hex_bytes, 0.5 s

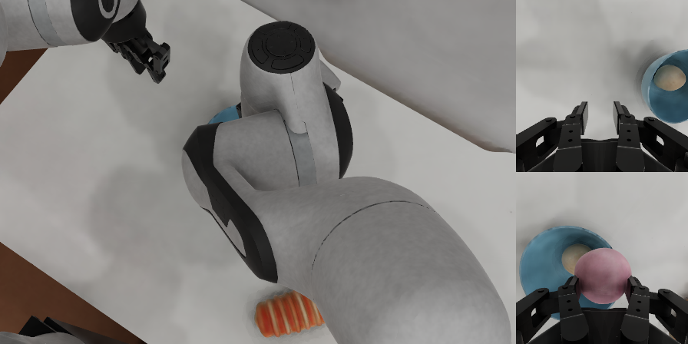R 22 891 334, 0 100 2, 67 2 -74, 48. L -169 856 462, 18 98 -12, 82 -21 -53, 30. Camera 1010, 0 95 32, 100 0 0

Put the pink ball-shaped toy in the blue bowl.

71C6C081280D7FA88AE93800800800800800800A50
